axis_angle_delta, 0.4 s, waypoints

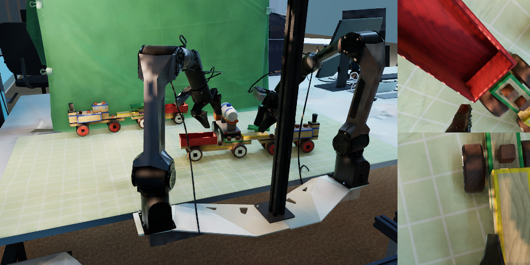R 265 -142 106, 13 48 -87, 98 -22 3, 51. L 297 33 142, 4 -38 -92, 57 -75 34, 72. Camera -689 424 499, 88 -31 -36, -33 -94 0

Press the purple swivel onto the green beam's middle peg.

right position: 0.1 -3.4 5.6; rotation: -0.08 -0.22 -0.97 12.4; gripper: 5.1
left position: -0.5 -0.1 -0.8; rotation: 0.24 -0.49 -0.84 21.4; gripper: 7.3
